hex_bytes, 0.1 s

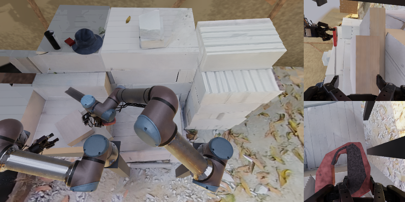R -327 1087 439, 1 100 1, -11 1 -99, 49. L -691 1207 367, 74 9 67, -6 100 -7, 87. Camera 1537, 2 87 49, 100 -2 0

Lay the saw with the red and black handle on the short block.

7CB8048078037FF7CAE487EF7C57EB7CD7FF80200D
